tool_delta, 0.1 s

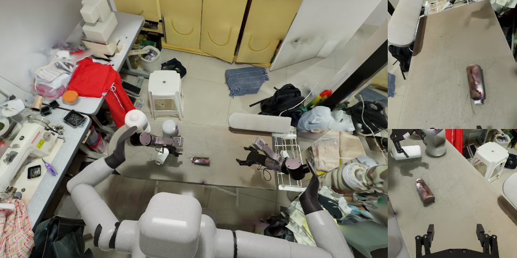R 255 978 351, -64 62 46, 59 1 81, 70. L -56 1042 417, 66 74 15, -7 26 -96, 69. Camera 1144, 1 89 45, 100 -2 0

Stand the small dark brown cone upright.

R500500500500500500501 L513543544480512482501
